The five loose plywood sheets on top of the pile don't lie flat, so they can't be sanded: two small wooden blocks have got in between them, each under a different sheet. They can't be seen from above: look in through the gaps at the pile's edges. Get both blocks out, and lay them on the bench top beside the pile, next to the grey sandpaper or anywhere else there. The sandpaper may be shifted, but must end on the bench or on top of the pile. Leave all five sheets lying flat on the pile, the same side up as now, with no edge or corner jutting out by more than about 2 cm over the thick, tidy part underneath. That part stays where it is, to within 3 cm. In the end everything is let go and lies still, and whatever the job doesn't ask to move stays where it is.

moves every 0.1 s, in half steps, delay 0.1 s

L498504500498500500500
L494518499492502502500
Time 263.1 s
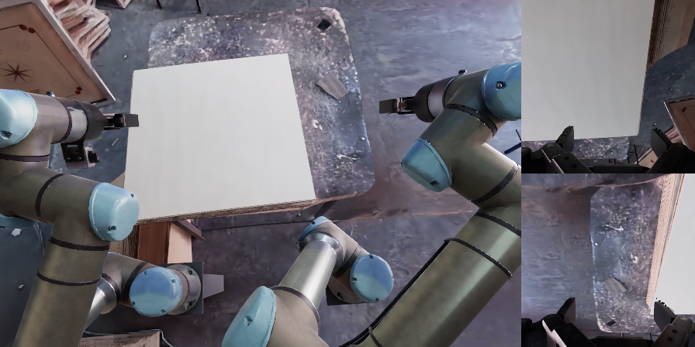C570 R581649345500588548400502495088 L412650335499588548400502495088

L487536499484506504500
L479556497475510506500
L470572493466512506500
L462588486460514503500
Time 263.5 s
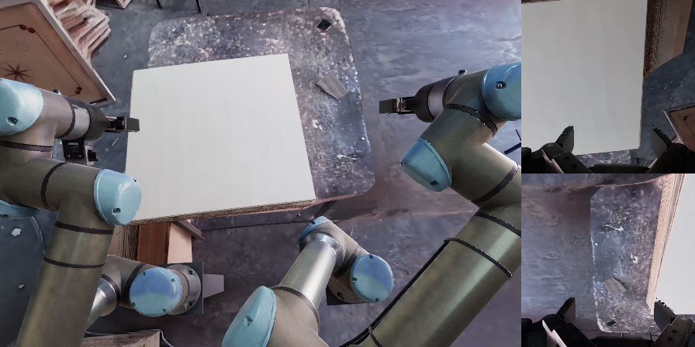C570 R581649345500588548400502495088 L409658335499593538400499499088

L458600477454514498500
L453608468449516491500
L451612456445518484500
L448612446445518476500
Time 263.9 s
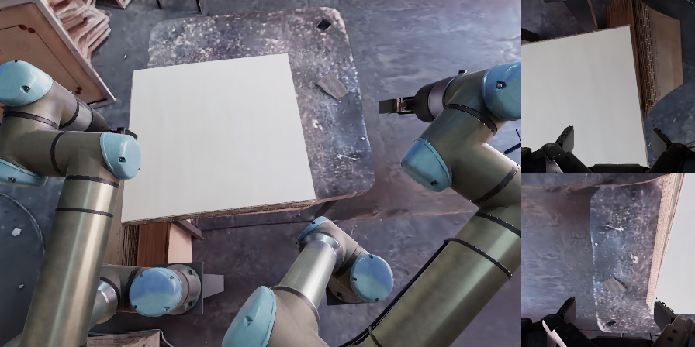C570 R581649345500588548400502495088 L401676330503600508400503509088

L452610437447516465500
L455604430451512456500
L460596427455506447500
L466586424461502439500
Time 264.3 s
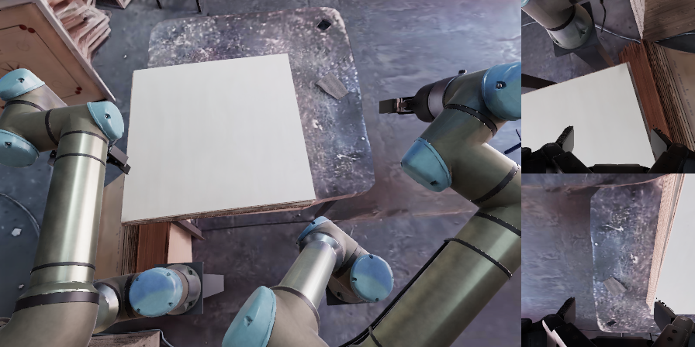C570 R581649345500588548400502495088 L393696318525593474405529513088

L471576427468496432500
L476564432477490427500
L478556439483482426500
L479548445491476428500
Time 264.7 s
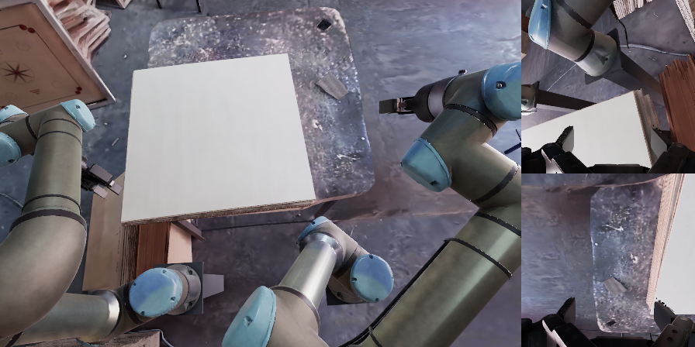C570 R581649345500588548400502495088 L388710304562567459427568501088

L477542454498470431500
L475536463503464436500
L473532471507460441500
L472530476511460448500
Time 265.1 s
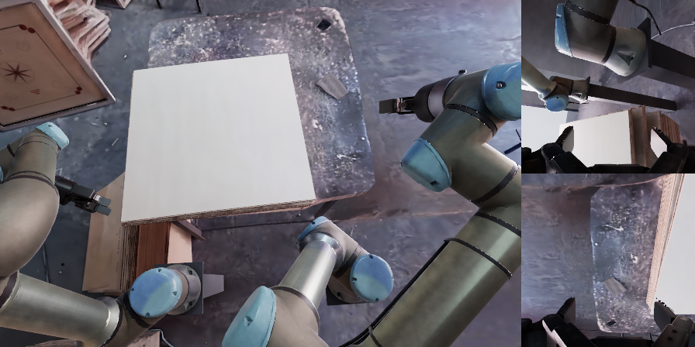C570 R581649345500588548400502495088 L383717296591533474464593490088

L471528480512460456500
L471526482512462462500
L472524486509466469500
L477520489507472476500
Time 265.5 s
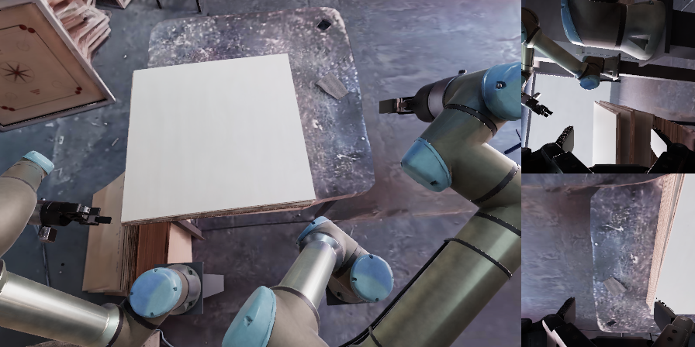C570 R581649345500588548400502495088 L378722292600507499493599491088

L482516494507478484500
L489508496504486491500
L494504499501494498500
hold
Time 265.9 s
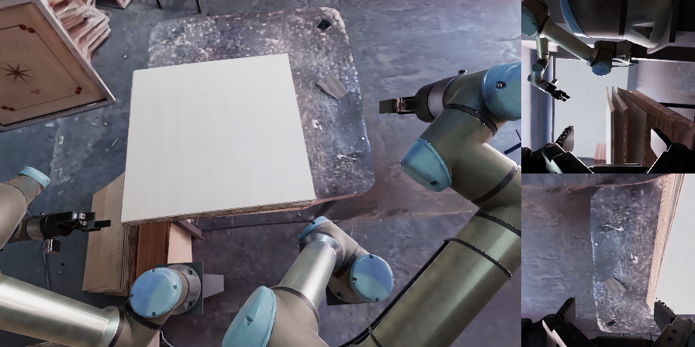C570 R581649345500588548400502495088 L376725291599497512504600494088

hold
hold
hold
R499510504500496500500
R496534517501488504500
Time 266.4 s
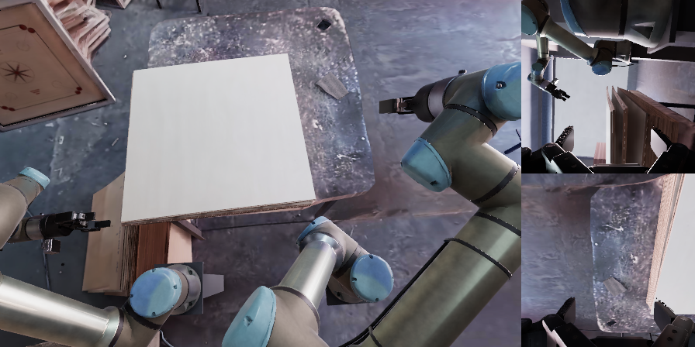C570 R581649345500588548400502495088 L375725291599497512504600494088

R487572534504476507500
R480606548507464513500
R471630550511454514500
R462644548518450514500
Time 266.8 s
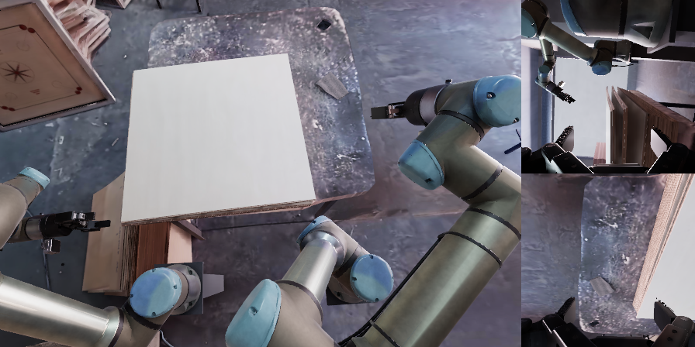C570 R578662351487586550402498478088 L375725291599497512504600494088

R452648540522450515500
R443642530528454516500
R439628518530458516500
R438608508532464513500
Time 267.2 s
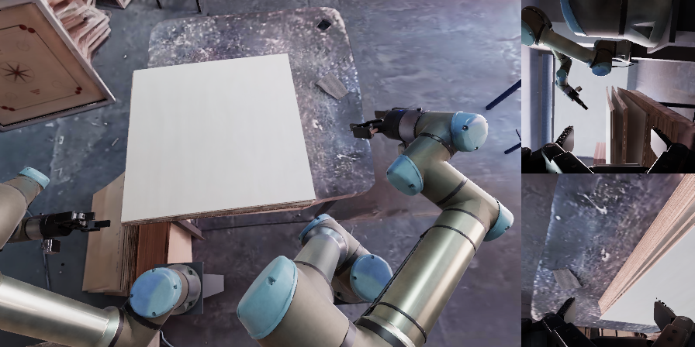C570 R569689358463575554414494449088 L375725291599497512504600494088

R445584503529472510500
R456560498524480507500
R473536498515488505500
R487516499507494503500
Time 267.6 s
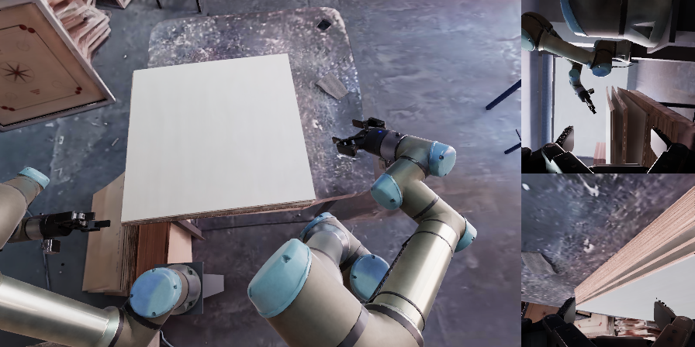C570 R559704358448562559425500434088 L375725291599497512504600494088

R498504500
hold
hold
hold
L508500500500500500460
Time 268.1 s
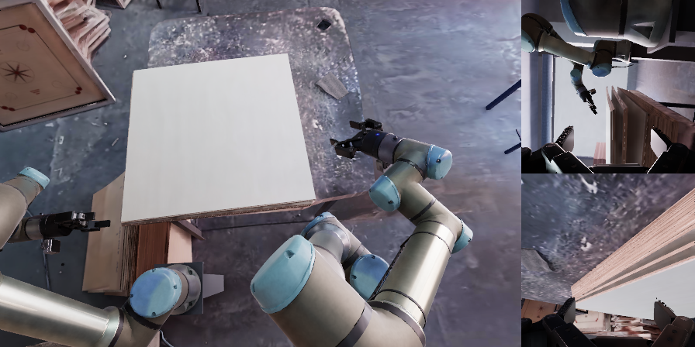C570 R558705358448562559425500433088 L375725291599497512504600494088

L516498500500500498460
L520498499500500498460
L519498502500500500460
L517500502500500500469
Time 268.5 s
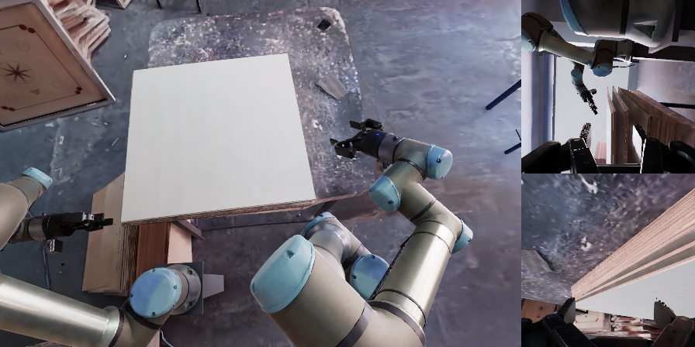C570 R559705358448562559425500433088 L378725291599497512504600494048

L517500502500500500476
L515500501500500498493
L514498499
L513498501
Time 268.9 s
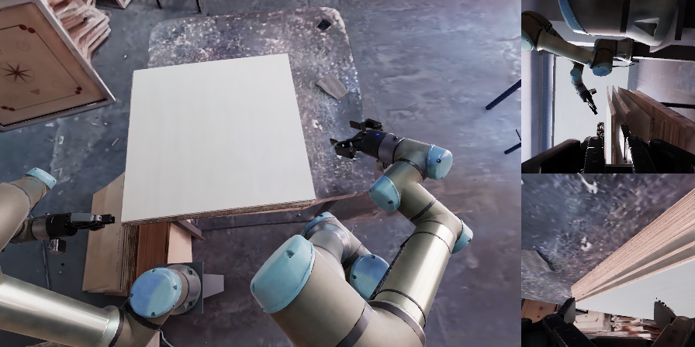C570 R559705358448562559425500433088 L380725291599496512504600494021

L513498501
L511500502
L510500500
L508500500
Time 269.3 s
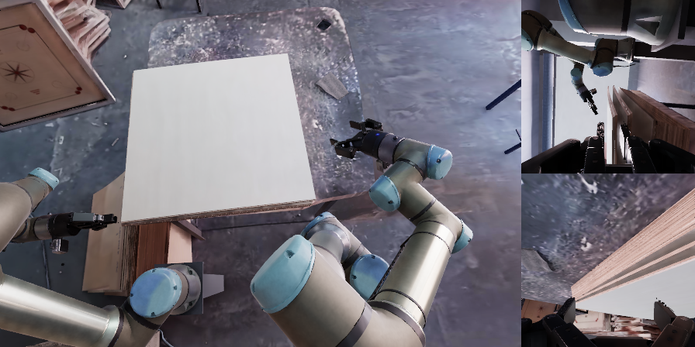C570 R559705358448562559425500433088 L382724292599496512504600494021

L508500500
L506500501
L508500500498502500500
L506498501
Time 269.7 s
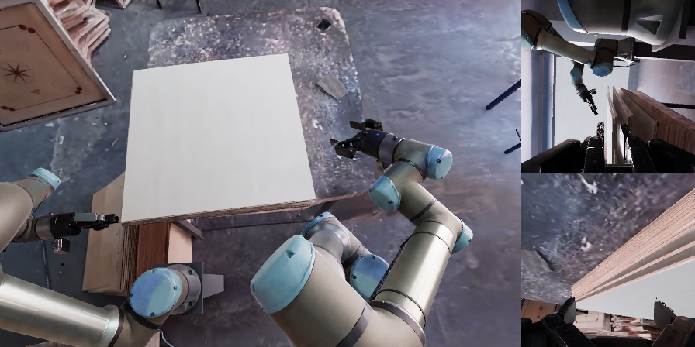C570 R559705358448562559425500433088 L383724292599496512504600494021

L508498500
L506500499
L508500500
L506500501
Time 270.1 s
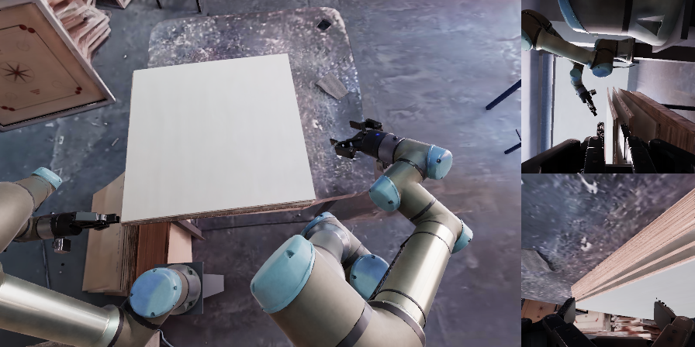C570 R559705358448562559425500433088 L384724292599497512504600493021

L508500500
L506500501
L508500500
L506500501
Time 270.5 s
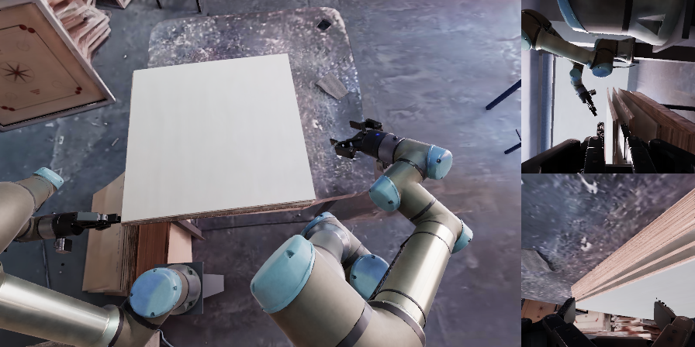C570 R559705358448562559425500433088 L385724292599497512504600493021

L504500499
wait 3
L504500499
L500500500
hold
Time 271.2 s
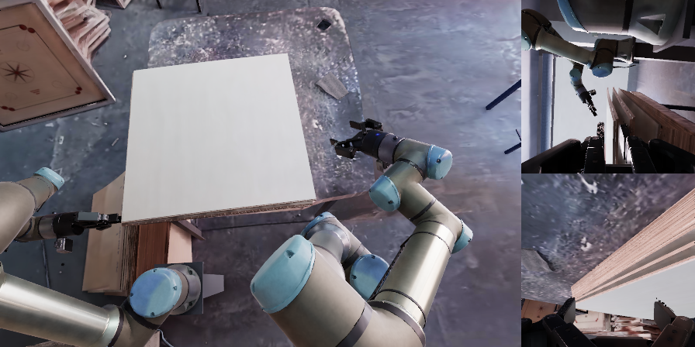C570 R559705358448562559425500433088 L386724292599497512504600493020

L496500501
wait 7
R501498504
R505494519498500499500
R508488545495498497500
